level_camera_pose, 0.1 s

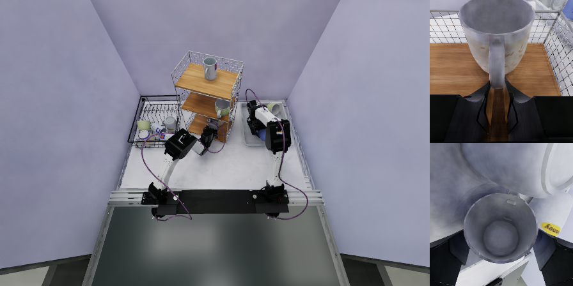R 326 900 605, 50 85 18, 84 -52 12, 90. L 2 913 658, 35 11 93, 94 1 -35, 13. Camera 956, -1 87 50, 100 1 0
R582725401550585518584448512090 L500728415535511593594501465013

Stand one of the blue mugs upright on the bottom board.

R582726401550585516584448512091 L500728415535511593594501465000
